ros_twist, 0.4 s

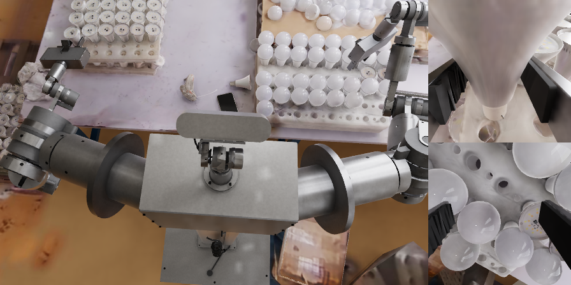R 558 -516 213, 2 5 -100, 62 -78 -2, 73. L 612 637 191, 94 -3 -34, 0 -100 9, 41. Camera -249 4 1370, 35 2 -94, 6 -100 0

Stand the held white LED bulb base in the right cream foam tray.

right_twist: {linear: {x: -0.029, y: 0.294, z: 0.038}, angular: {x: 0.21, y: -0.07, z: -0.46}}
right_gripper: {position: 0.072}
left_twist: {linear: {x: -0.083, y: -0.259, z: 0.017}, angular: {x: 0.18, y: -0.06, z: -0.30}}
left_gripper: {position: 0.000}
